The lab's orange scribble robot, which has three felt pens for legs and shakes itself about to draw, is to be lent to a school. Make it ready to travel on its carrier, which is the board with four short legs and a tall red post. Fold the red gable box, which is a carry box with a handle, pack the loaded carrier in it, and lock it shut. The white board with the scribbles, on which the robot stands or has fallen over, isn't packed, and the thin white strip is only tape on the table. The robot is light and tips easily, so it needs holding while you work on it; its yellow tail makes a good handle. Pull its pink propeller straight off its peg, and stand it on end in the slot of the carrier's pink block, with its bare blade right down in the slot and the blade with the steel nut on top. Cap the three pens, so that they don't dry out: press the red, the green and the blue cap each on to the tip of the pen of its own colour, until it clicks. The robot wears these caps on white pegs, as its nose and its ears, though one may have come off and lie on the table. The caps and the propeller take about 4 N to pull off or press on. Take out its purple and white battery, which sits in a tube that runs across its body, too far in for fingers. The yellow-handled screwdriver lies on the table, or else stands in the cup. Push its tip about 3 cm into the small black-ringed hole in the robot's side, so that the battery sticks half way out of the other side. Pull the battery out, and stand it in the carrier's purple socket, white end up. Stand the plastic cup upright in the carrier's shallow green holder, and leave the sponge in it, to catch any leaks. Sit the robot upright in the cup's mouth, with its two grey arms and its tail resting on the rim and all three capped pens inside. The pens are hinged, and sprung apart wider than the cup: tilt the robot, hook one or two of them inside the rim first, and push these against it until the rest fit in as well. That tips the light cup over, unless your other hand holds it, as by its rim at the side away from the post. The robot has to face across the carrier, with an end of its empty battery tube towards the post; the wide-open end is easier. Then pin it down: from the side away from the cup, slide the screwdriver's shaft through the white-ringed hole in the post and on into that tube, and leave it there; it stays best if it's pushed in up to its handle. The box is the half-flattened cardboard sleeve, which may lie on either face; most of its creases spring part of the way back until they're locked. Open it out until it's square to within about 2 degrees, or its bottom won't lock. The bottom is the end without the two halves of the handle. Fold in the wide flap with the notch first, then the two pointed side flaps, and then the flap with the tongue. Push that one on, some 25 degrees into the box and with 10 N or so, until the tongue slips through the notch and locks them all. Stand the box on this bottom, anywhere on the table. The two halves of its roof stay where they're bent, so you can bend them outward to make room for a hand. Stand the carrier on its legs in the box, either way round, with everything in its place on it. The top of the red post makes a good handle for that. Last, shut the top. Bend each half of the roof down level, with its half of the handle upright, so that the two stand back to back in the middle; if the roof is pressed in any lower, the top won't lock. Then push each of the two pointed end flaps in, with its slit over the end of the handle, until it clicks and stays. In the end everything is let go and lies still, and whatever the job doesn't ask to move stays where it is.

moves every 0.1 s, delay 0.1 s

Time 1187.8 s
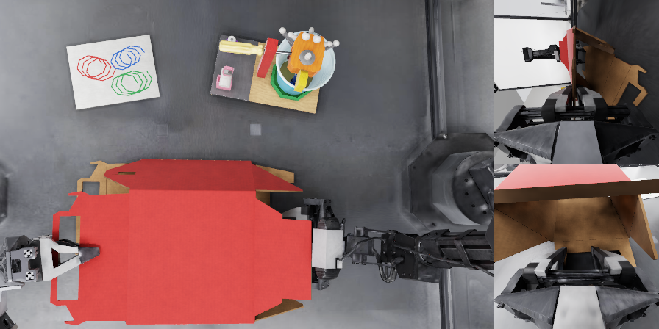C585 R523717232413550503504501600056 L456691230598515508485599500003

R502498500 L499503504
R502499501 L499503504
L499503504
R501498501 L499503504
L499503504
L499503504
R516494499 L499503504
R530490498 L499503504
R533490496501498500500 L499503504
R534488494 L499503504
R536487497 L499503504
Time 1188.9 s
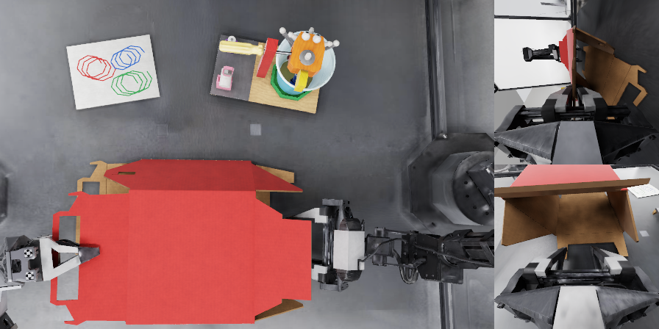C585 R531714231413550503504501600056 L456691230598515508485599500003

R533488496500498501500 L499503504
R528479497 L499503504
R525471499 L499503504
R517459498 L499503504
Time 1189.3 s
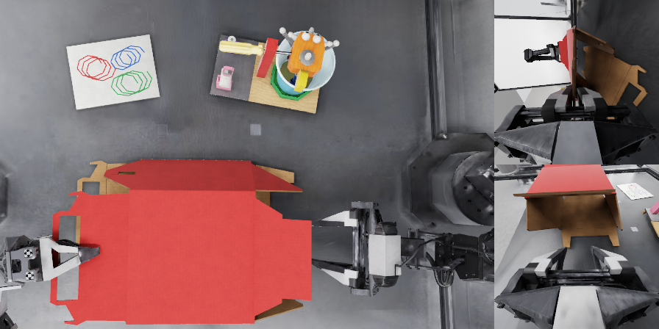C585 R542707230412548502502500600056 L456691230598515508485599500003

R510452497 L499503504
R505447497498501498500 L499504504
R501444493496501499500 L499504504
R493453492496501499500 L499503504
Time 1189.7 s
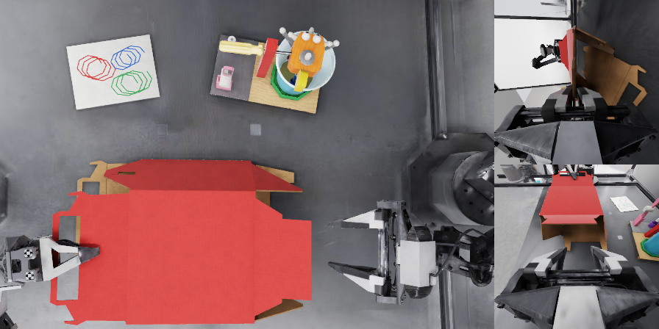C585 R546689231413549502501497600056 L456691230598515508485599500003

R486461492496500500500 L499503504
R472477494 L499503504
R462489495 L500503503
R470496496 L499503504
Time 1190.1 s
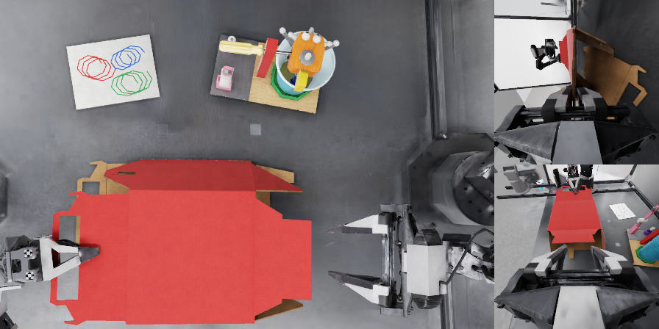C585 R541678230413549501502501600056 L456691230598515508485599500003

R480505495 L499503504
R486511493 L499503504
R492519494 L499503504
R499526496 L499503504
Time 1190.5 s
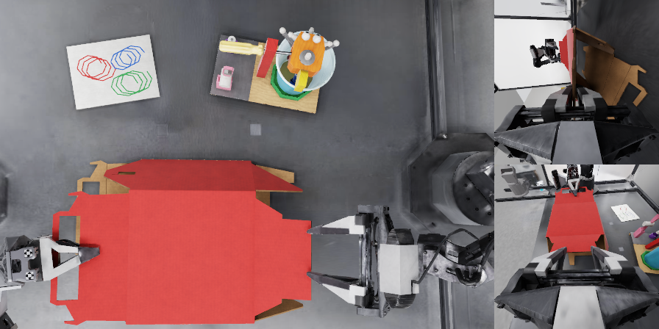C585 R534680229413549501502502600056 L456691230598515508485599500003

R504530496 L499503504
R505531497503498499500 L500503503
R517522497503498499500 L500503503
R529514497503498499500 L499503504
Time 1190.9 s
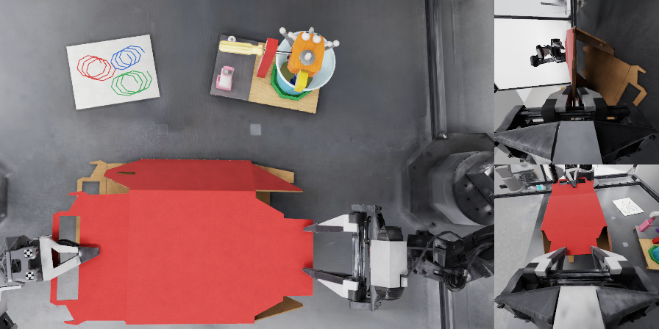C585 R536690230413549502503502600056 L456691230598515508485599500003

R529517498 L500503504
R524522501 L500503504
R511532504 L500502503
R501539504 L500502503
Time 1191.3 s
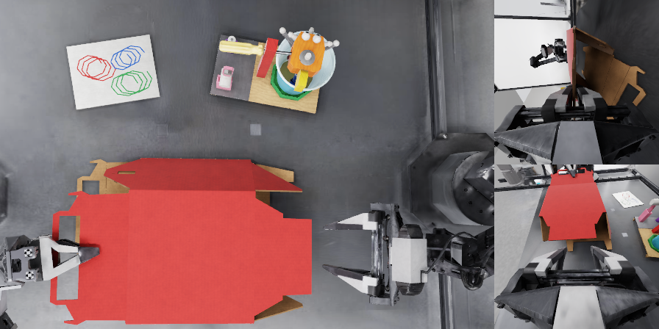C585 R544696230413549502503503600056 L456691230598516508484599499003

R497533503503498499500 L500502504
R493532505503498499500 L500502504
R490533505502498500500 L500502504
R482530507 L500502503
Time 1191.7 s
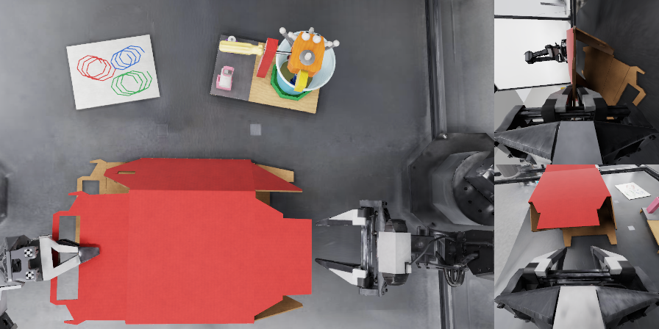C585 R543707231413549501503502600056 L456691230598516508484599499003

R475523506502498499500 L500502503
R470514504 L500502504
R471509503 L500502504
R476507501 L500502503
